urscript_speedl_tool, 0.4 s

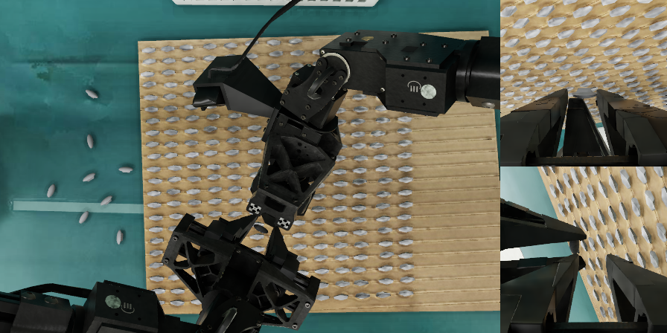R 8 598 -15, -29 72 -62, 33 69 64, 15. L -9 600 -43, 21 89 41, -90 1 44, 17. Camera 686, -3 100 5, 100 3 0

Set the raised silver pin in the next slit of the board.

speedl(in_tool([0.000, 0.001, 0.003, 0.01, 0.00, 0.01]), a=5) # right
rq_move(182) # right
speedl(in_tool([-0.003, 0.001, -0.002, 0.00, 0.00, 0.00]), a=5) # left
rq_move(195) # left
